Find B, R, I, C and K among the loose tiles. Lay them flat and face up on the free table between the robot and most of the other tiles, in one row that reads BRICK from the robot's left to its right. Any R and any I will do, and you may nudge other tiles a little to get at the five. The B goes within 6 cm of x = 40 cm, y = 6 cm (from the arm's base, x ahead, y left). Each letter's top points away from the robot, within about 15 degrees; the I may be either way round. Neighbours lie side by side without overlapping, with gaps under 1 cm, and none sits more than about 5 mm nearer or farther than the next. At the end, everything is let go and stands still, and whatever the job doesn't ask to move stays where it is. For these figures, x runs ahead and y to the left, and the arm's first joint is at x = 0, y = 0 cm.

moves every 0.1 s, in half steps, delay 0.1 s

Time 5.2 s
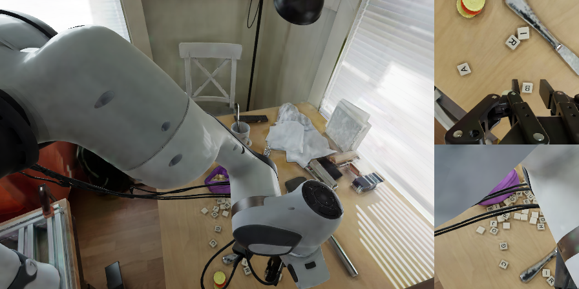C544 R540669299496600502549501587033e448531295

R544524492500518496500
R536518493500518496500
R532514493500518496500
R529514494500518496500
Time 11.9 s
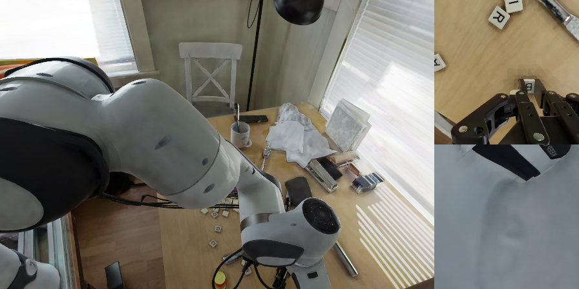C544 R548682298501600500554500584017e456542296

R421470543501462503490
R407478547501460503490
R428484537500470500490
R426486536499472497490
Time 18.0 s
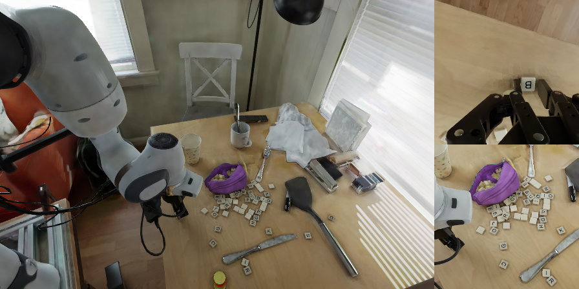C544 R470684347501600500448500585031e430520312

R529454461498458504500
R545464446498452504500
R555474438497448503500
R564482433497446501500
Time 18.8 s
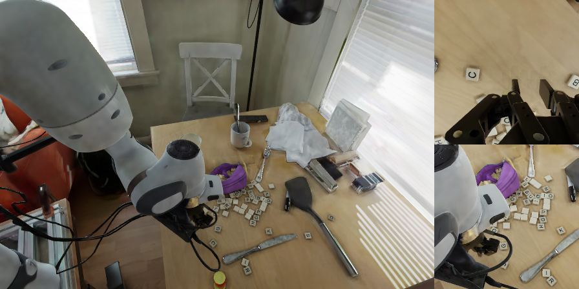C544 R485677333501600501417500556033e432518301

R556500455497462503500
R564502448497462503500
R568502443497460503500
R564502448498462504500
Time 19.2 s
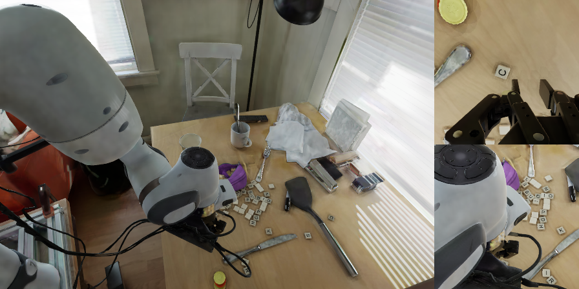C544 R494677326501600501408501540033e435519296

R567502445498462504500
R571504442498458504500
R563504450497462503500
R566504447497460503500
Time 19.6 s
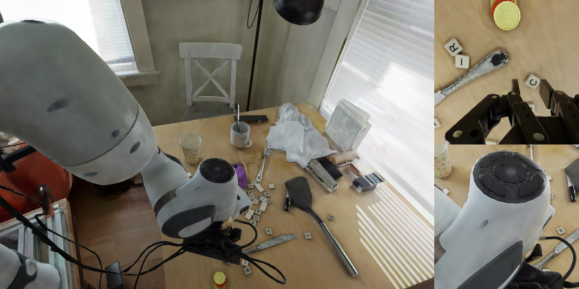C544 R504677318501600501402501522033e439521291

R569502446497456503500
R558502456498464504500
R561502453498460504500
R562502452498456504500
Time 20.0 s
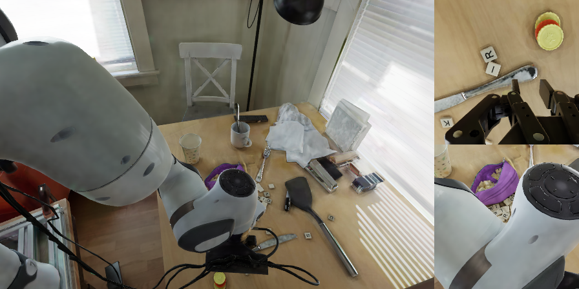C544 R513677310501600501400501503033e443524286

R548502463498464504500
R548504463499462502500
R542506467497460501500
R535506472497466501500
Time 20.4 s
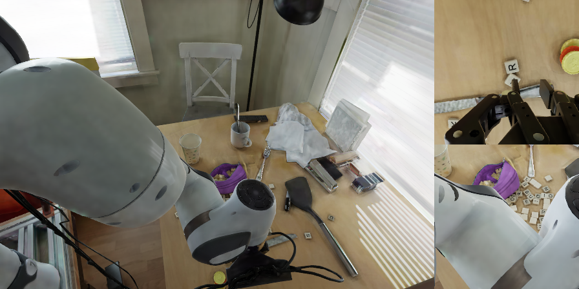C544 R520677305501600501401501484033e445527282

R529510476497468503500
R525514479498470504500
R520510485498478504500
R515514487499486502500
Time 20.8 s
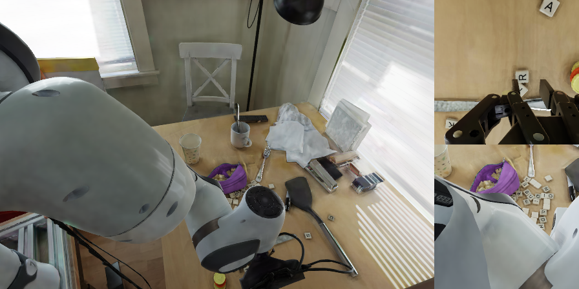C544 R524679302500600501405501469033e448529279

R510516489497492501500
R506514492
R508514493
R508514493
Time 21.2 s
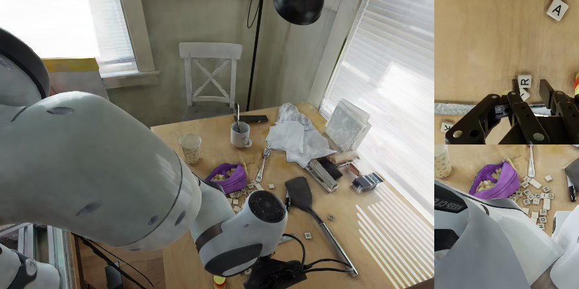C544 R524682302500600501406500465033e449531278

R510512492
R510510492
R510508492
R510508492
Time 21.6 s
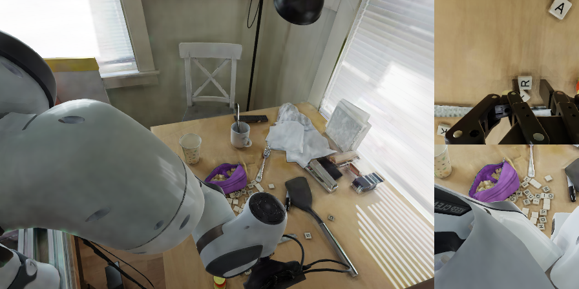C544 R524683302499600501406499465033e450532278

R511506490
R511504490
R511502490
R510502492
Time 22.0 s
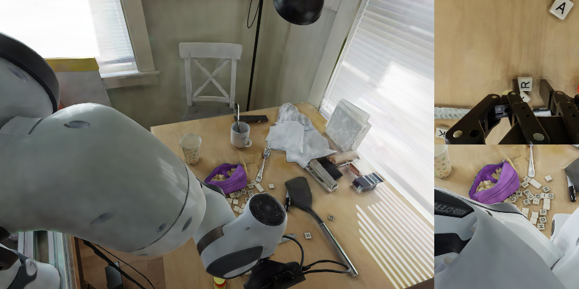C544 R524684302498600501407499464033e451533278

R512500492
R510500493
R507500494
R503502497
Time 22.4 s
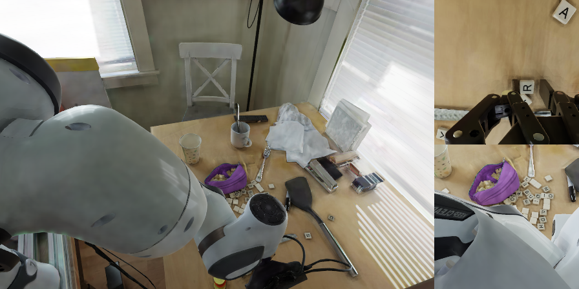C544 R525684301500600499407499463033e451533278

hold
hold
hold
R498498504
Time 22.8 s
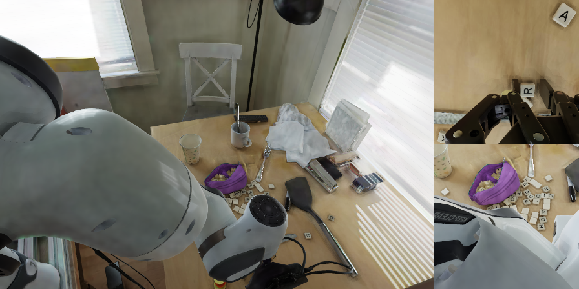C544 R525685300500600499407500464033e451534277

R498498504
R498498504
hold
hold
hold
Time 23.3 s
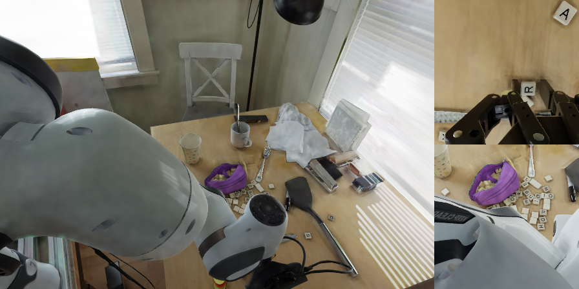C544 R525685301500600500407500464033e451534277

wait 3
R498498499500500500467
R498498499500500500467
R498498499500500500470
R498498499500500500481
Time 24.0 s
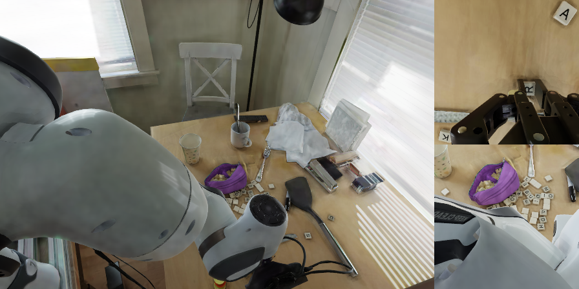C544 R525685301500600500407500464018e451534277

R498498499500500500484
R498498499500500500483
R498498499500500500483
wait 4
R498488499
R498478499
R489466506
R480456510499498502490
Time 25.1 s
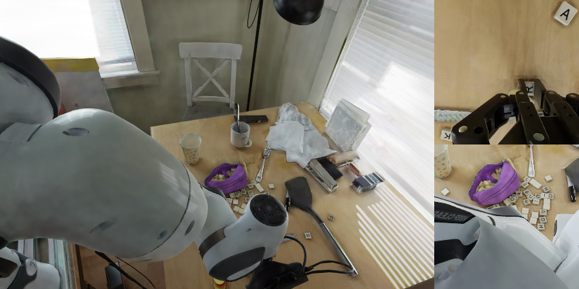C544 R526684301501600500407501464017e451533277

R458458524499496502490
R440462534498494504490
R422474545498494504490
R413482550498494504490
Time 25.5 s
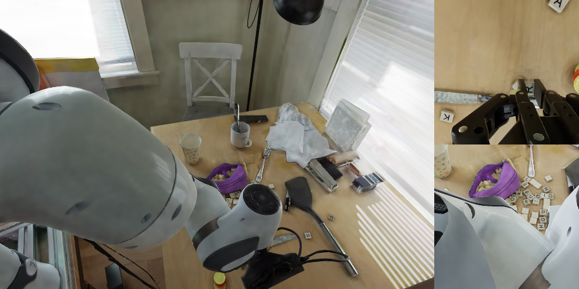C544 R522679305501600501408501462017e448529278

R428488541
R429490544498496499490
R428490546498496499490
R431490545
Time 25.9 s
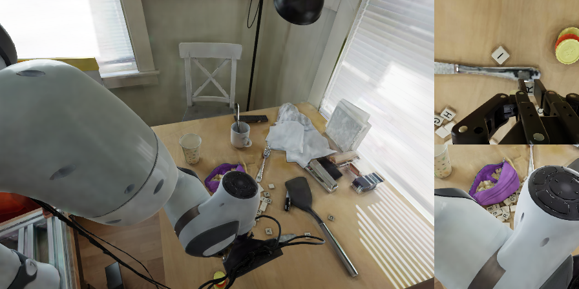C544 R511678312499600501409499459017e444525281

R426490550496496498490
R425490551497496497490
R425490551497494497490
R425488551497494497490
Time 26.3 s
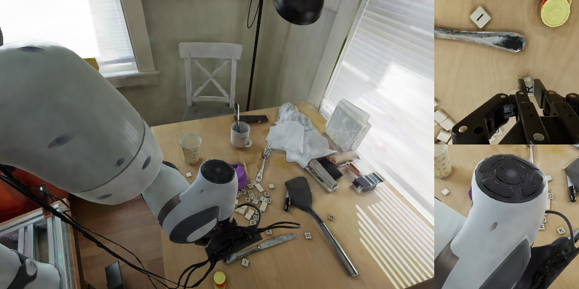C544 R499679321498600501410499457017e441522285

R426488550497496497490
R432488546497496497490
R432488546497496497490
R432488546497496497490
